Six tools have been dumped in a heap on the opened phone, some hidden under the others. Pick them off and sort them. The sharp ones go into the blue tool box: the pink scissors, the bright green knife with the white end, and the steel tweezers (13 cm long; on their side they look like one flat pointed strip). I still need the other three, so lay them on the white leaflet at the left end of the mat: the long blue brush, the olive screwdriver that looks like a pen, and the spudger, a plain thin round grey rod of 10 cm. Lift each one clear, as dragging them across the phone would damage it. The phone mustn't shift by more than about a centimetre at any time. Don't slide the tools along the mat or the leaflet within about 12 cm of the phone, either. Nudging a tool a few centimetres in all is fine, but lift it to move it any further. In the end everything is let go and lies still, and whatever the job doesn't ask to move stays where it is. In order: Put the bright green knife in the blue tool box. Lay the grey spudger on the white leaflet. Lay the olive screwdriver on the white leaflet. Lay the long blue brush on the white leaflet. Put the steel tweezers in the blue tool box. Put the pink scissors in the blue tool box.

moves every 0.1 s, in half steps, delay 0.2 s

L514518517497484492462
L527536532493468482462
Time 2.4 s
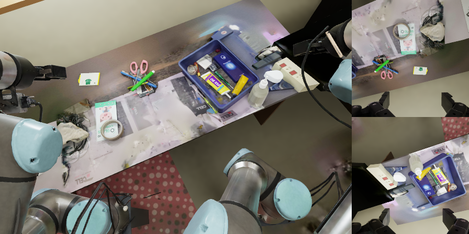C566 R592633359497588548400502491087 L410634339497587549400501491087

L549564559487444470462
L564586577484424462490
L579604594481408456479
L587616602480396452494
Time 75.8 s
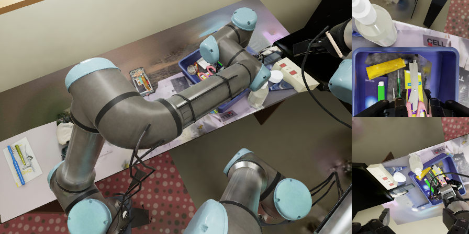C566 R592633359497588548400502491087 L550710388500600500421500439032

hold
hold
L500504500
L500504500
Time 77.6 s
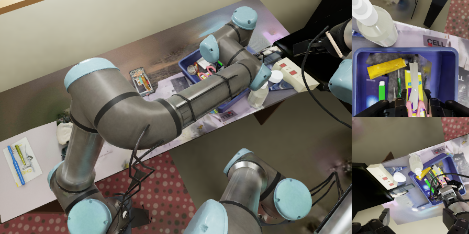C566 R592633359497588548400502491087 L550710388500600500421500439032

hold
hold
hold
hold
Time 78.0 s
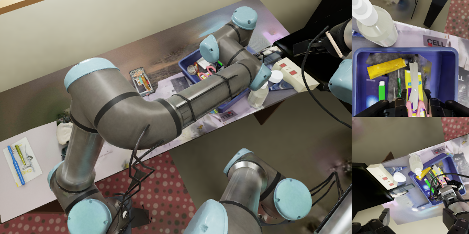C566 R592633359497588548400502491087 L550710388500600500421500439032

hold
hold
hold
hold
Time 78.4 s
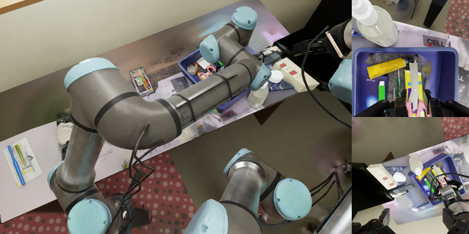C566 R592633359497588548400502491087 L550710388500600500421500439032

done
